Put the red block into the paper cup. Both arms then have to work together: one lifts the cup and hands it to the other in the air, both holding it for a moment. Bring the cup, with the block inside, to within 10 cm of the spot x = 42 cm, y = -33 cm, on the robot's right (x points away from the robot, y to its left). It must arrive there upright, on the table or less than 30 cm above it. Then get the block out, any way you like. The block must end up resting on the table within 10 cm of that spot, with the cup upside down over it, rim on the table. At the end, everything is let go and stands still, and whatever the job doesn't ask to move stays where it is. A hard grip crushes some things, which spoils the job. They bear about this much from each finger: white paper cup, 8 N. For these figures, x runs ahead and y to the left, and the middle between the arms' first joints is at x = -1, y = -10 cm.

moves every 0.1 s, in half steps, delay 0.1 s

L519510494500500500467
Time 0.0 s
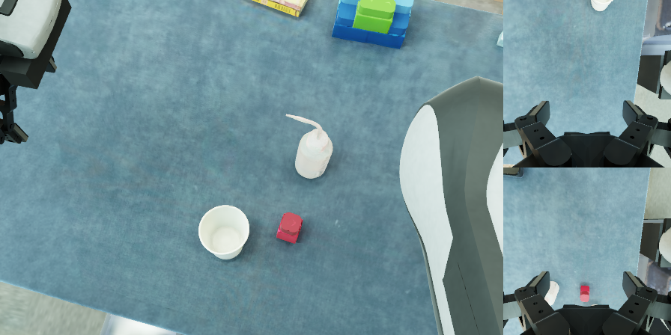C569 R560645297501600498474499404085e528558185 L437644330503600500476500403085e406559215

L539522491500502500467
L577542480500504500470
L612564469500504500485
L638586460498506501500
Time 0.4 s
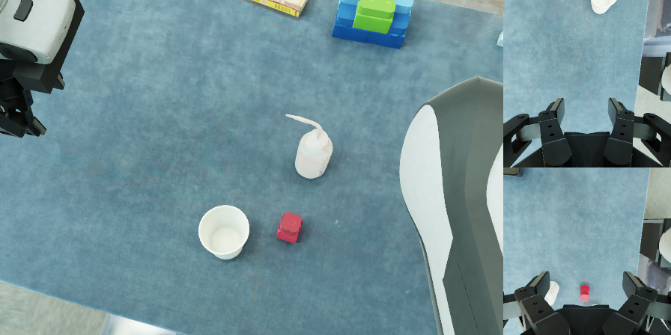C569 R560645297501600498474499404085e528558185 L447647328502600501473502404052e407558217

L650598456496506501500
L652602456496506501500
L652602458496506501500
L650602458494506502500
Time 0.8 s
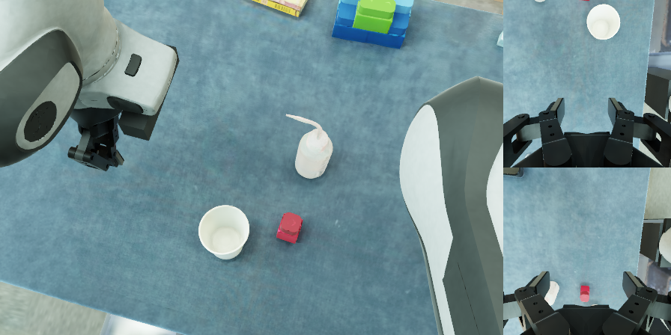C569 R560645297501600498474499404085e528558185 L466658322501600502470503405052e409555223

L650600458494504502500
L652600458494504500500
L657598460494504500500
L652598464491504498500
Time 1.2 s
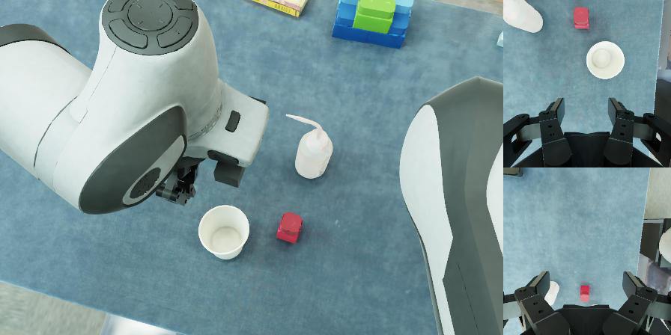C569 R560645297501600498474499404085e528558185 L489673315500600503466503406052e419552239

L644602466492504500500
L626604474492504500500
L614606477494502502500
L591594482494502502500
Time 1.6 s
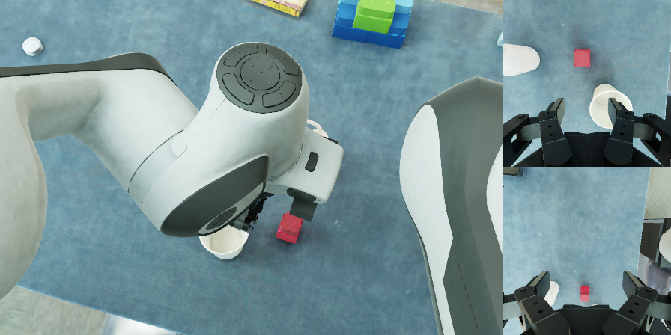C569 R560645297501600498474499404085e528558185 L506686311500600502463502407052e430552255

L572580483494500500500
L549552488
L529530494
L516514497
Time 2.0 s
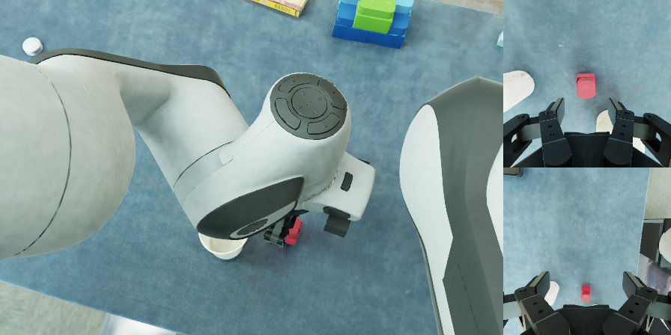C569 R560645297501600498474499404085e528558185 L513693310500600499463500407052e436554265

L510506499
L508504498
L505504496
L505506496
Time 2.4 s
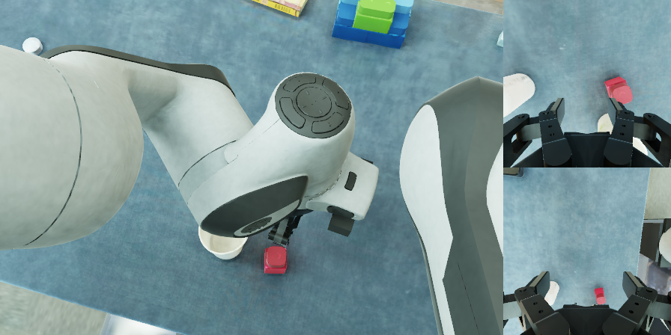C569 R560645297501600498474499404085e528558185 L513693310501600500463500407052e436555267

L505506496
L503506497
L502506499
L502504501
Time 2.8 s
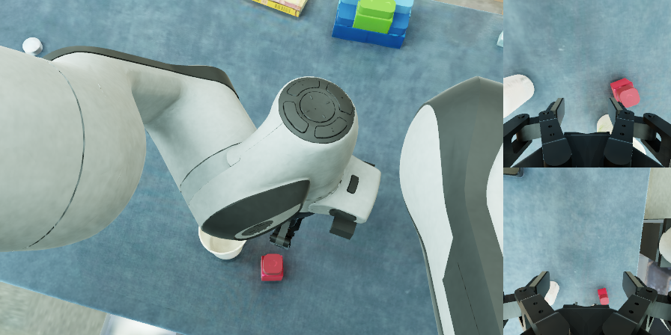C569 R560645297501600498474499404085e528558185 L514694309500600500463500407052e437555267

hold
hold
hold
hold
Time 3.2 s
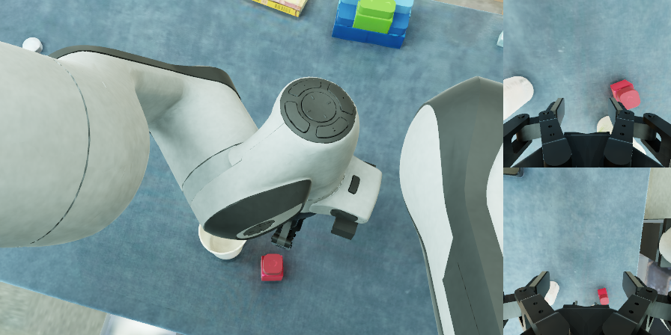C569 R560645297501600498474499404085e528558185 L514694309500600500463500407052e437555268

L497498503
L496498501
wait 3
L493500492501494502500
L489500482501488502500
L479502462501476502500
L470504446501466502500
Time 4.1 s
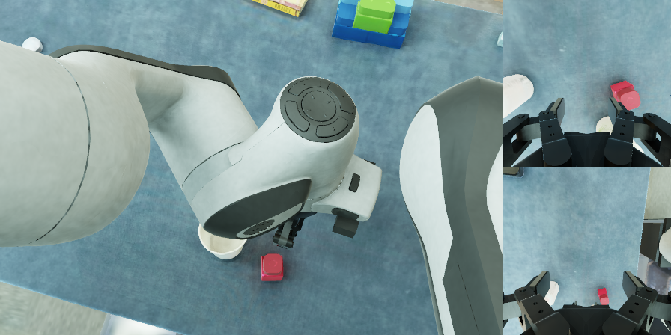C569 R560645297501600498474499404085e528558185 L514694309500600499469500405052e437555267

L458504429500456500500
L451500418502450499500
L453506426504456499500
L455512438504464499500
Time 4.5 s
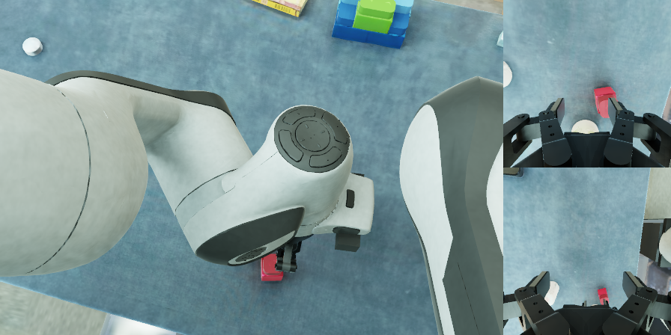C569 R560645297501600498474499404085e528558185 L511697299499600499490499400052e437554264

L465524460504478499500
L474536476501486498500
L484536488501494498500
L489540491
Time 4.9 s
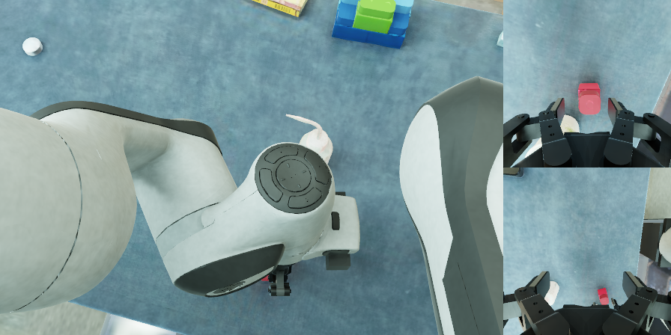C569 R560645297501600498474499404085e528558185 L508701295500600501499501400052e436554263

L492532494
L493522496
L493512498498498501460
L493506498500498500460
